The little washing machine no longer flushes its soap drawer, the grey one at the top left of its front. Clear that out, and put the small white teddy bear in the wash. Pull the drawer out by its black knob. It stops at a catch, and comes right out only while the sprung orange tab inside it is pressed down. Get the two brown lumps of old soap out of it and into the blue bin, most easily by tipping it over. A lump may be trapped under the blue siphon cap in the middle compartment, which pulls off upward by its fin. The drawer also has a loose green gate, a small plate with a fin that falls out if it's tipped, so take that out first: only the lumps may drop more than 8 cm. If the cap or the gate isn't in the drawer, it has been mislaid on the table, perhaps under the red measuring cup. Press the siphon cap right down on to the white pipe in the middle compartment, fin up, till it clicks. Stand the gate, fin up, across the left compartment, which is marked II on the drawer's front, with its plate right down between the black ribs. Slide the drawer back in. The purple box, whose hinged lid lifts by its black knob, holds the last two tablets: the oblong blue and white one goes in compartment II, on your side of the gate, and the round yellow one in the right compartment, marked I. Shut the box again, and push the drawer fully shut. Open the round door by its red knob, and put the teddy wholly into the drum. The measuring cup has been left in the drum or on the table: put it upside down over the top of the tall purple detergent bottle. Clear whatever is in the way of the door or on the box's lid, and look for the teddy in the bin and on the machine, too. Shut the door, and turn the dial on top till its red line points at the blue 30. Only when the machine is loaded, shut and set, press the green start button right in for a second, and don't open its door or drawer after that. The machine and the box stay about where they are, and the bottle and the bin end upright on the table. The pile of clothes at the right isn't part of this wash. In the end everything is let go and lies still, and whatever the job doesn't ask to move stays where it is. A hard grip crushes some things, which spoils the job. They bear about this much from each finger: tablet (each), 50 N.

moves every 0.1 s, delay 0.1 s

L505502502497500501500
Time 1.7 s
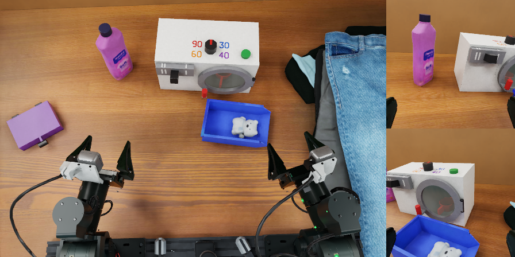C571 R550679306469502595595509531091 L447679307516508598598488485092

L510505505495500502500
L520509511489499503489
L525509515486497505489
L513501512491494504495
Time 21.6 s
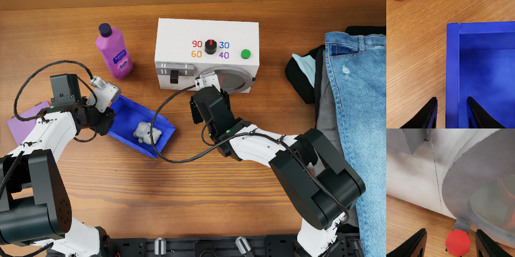C571 R504714349479555581596498527041 L437716338521589541586502450025

hold
R500500500499500500469
R500500500499500500469
R500500500500500500487
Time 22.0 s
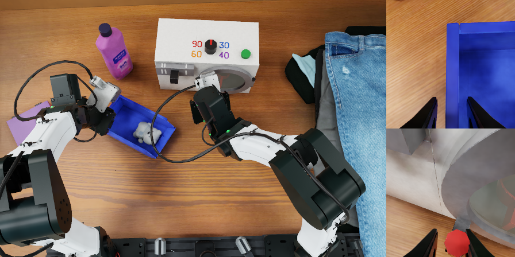C571 R505714349480555581597497525016 L437716338521589541586502450025

R497500499500499501494
R497500499500499500494
R497500498499499500494
R497500499
R497500499
R497500499
R497499499
R497500499
R497500499
R497499499
R497499499
R497500499
R497500499
R497499499
R497500499
R497500499
R498499492
R499500486500497500490
R503500473500495501490
R508500460499493500490
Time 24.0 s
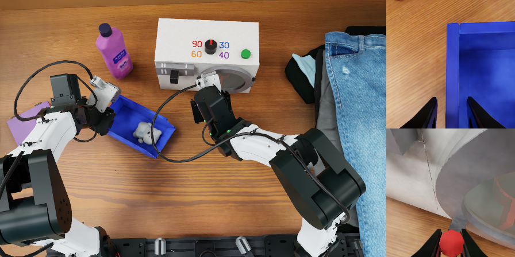C571 R506714346478554581596498528016 L437716338521589541586502450025

R515501453498492499490
R518500453498493499490
R523500456499493499490
R526500459499493499490
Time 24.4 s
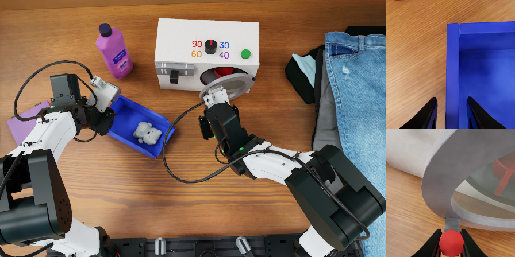C571 R511714335473555579594498533016 L437716338521589541586502450025

R529500463500492499504
R531499466500491499500
R533499470500490500490
R534499473500490500490
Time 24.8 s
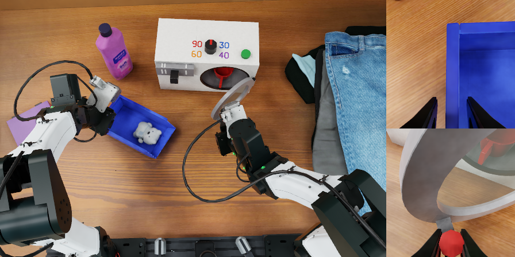C571 R522714325468556577592498539016 L437716338521589541586502450025

R536499478501490500490
R537499482501491500504
R537498487501491500500
R534498491501491500490
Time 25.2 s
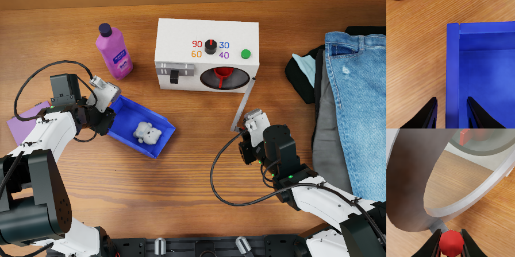C571 R535714321462556574589499546016 L437716338521589541586502450025

R523498493501492501490
R517498496501493501490
R515498498501494501490
R514498499501495501490
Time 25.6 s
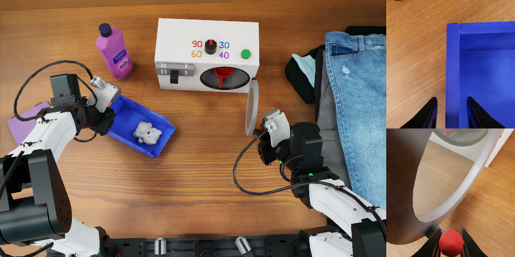C571 R546714322460556573587499549016 L437716338521589541586502450025

R509498499501494501490
R504498498501493501490
R500498497501494501490
R500498497501494501490
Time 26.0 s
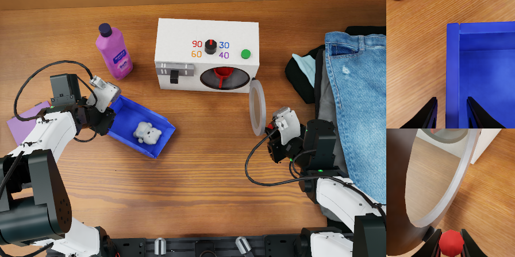C571 R549714323458556572586499551016 L437716338521589541586502450025

R501498498500495501490
R503498499500495501490
R504497499501495501490
R503497499501496501490
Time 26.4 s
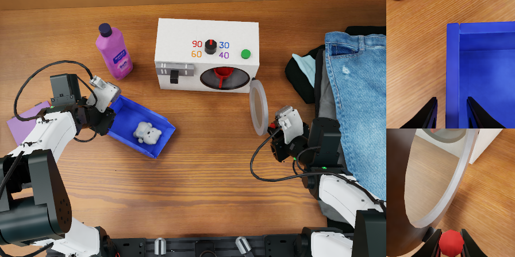C571 R551714324456556571585499553016 L437716338521589541586502450025

R500498498500497501490
R498498497500497501490
R497497497
R497498497
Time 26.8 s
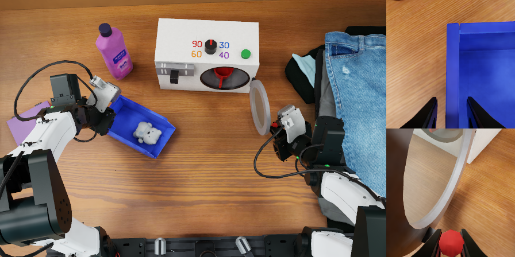C571 R552714324455556570584499554016 L437716338521589541586502450025

R498498497
R498498497
R498498497
R498498497
R498498498
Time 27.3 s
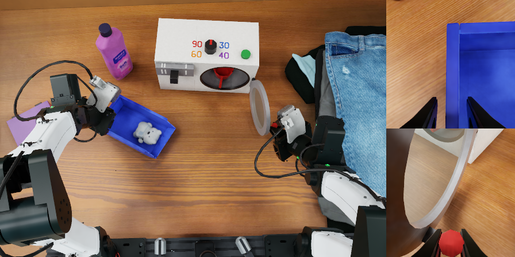C571 R551714323455556570583499555016 L437716338521589541586502450025

R498498498
R499498499
R499498499501500501504
R499498499501500501490
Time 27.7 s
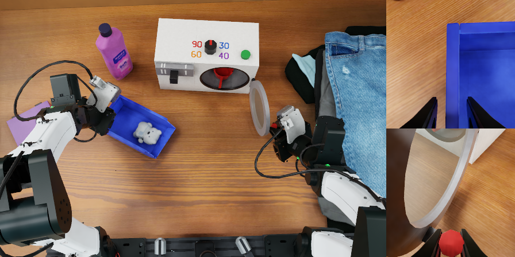C571 R551714323454556569583499556016 L437716338521589541586502450025

R499498499501500501494
R499498499501500501494
R499498499500500501494
hold
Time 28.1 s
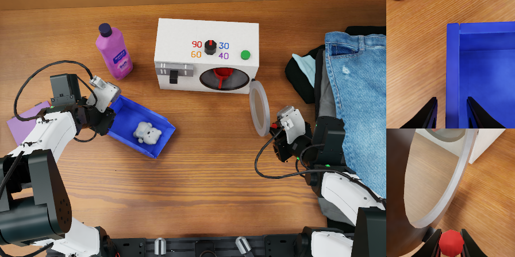C571 R551714323454556569583499556016 L437716338521589541586502450025

hold
hold
hold
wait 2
R500499501501500501519
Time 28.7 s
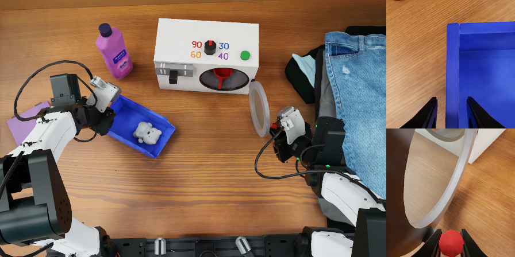C571 R551714323454556569583499556016 L437716338521589541586502450025

R500499501501500501519
R500502500500500499512
R502511498497501497500
R502511498497501497500
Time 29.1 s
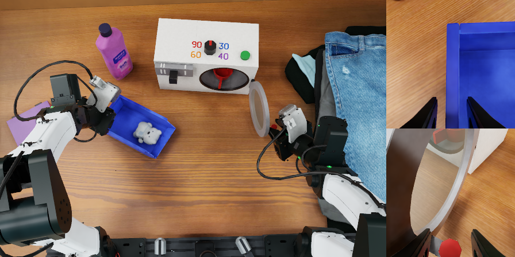C571 R550711324452552571583500556034 L437716338521589541586502450025

R502510498497501497500
R503509498497501497500
R503507499498501497500
R502505499
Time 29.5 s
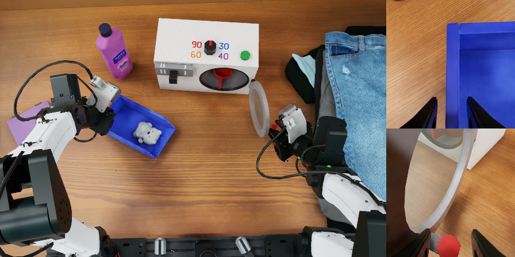C571 R551712323453554570583501555034 L437716338521589541586502450025

R501503500
hold
hold
hold
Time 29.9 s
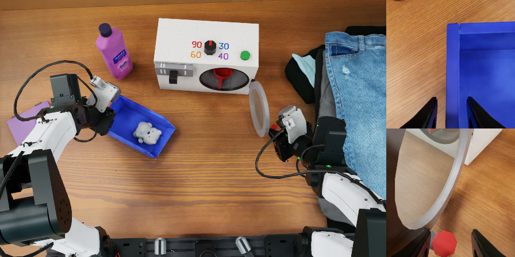C571 R552713323455555570584499555034 L437716338521589541586502450025

hold
L499493499
L499486499
L501470497
L503458496502499500500
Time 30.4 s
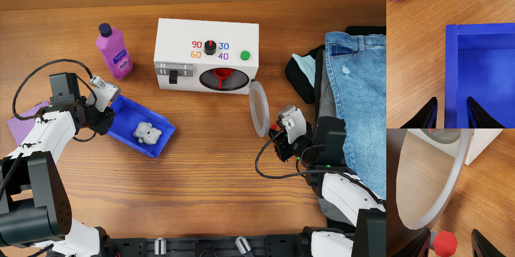C571 R552713323455555570584499555034 L437713337522589539586501450025

L516453492507497499500
L528454488511495498500
L537469482509493496500
L538486478506491495500
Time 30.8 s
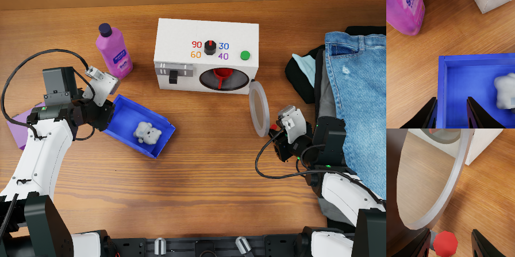C571 R552713323455555570584499555034 L446692335522580555587509451025

L535497478503489495500
L522505482500490496500
L521508488501489496500
L527511493503489497500
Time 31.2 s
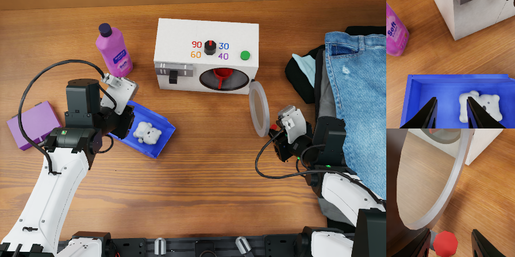C571 R552713323455555570584499555034 L457688333523574564590509457025

L535513491504489496500
L534516494504487496500
L530519498504486497500
L528523501503485498500
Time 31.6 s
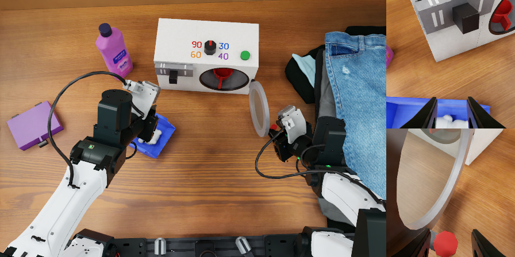C571 R552713323455555570584499555034 L472686333526564572591508460025

L516527500500486500500
L515531500499486501500
L519528502502487500500
L526528503504487500500
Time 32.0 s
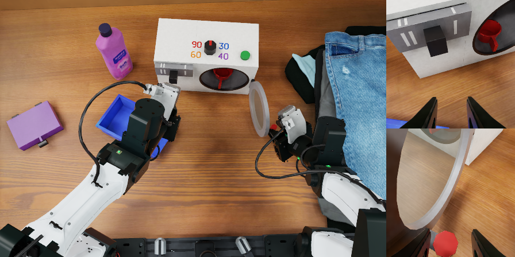C571 R552713323455555570584499555034 L486688335524555580594506468025

L514529500501488502500
L512532503502487502500
L516529508505487501500
L522534509506488501500
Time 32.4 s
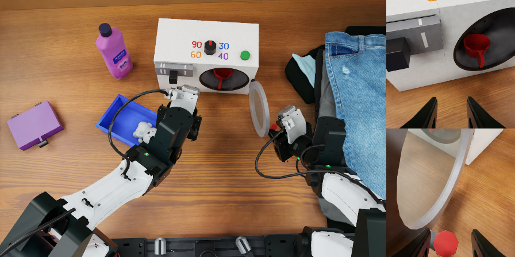C571 R552713323455555570584499555034 L494692337520549585596505474025

L512527507503489502500
L510524512505489501500
L513522518508489499500
L519532520508489500500
